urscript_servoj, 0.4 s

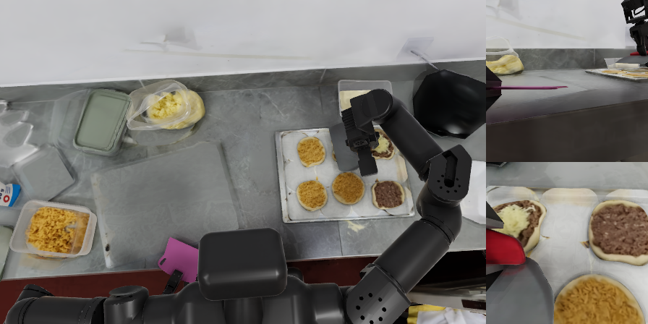R joints -89 -53 102 -74 37 -68 73, 450 -409 91, 3 -40 -92, -8 91 -40, 34. L joints 162 109 46 -137 -37 70 71, 94 194 46, 87 -46 -18, -16 8 -98, 2. Camera 56 -6 1245, 30 -1 -95, -6 -100 -1
servoj([-1.5537, -0.9166, 1.7792, -1.2939, 0.6431, -1.1879, 1.2724]) # right
rq_move(173) # right
servoj([2.8192, 1.9091, 0.8024, -2.3971, -0.6418, 1.2245, 1.2364]) # left
rq_move(250) # left

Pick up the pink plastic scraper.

servoj([-1.5301, -0.8772, 1.7835, -1.4158, 0.4937, -1.0220, 1.3810]) # right
rq_move(254) # right
servoj([2.9208, 2.0394, 0.9875, -2.1485, -0.4648, 1.0986, 1.4676]) # left
rq_move(255) # left
